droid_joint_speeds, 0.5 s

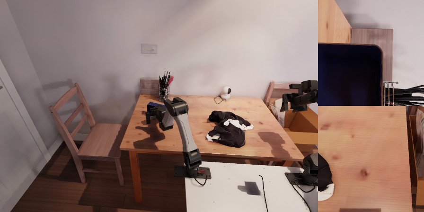R joints 1 73 71 -42 -1 -1, 335 -299 232, 72 2 -69, 3 -100 0, 74. L joints 29 130 57 70 4 -90, 516 523 99, 91 42 -6, 5 4 100, 36. Camera -601 446 852, 83 6 -55, 7 -100 0

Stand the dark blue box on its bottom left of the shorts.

[0.00, 0.00, 0.00, 0.00, 0.00, 0.00, 0.00, 0.00, -0.01, 0.00, -0.01, 0.00, 0.00, 0.52]
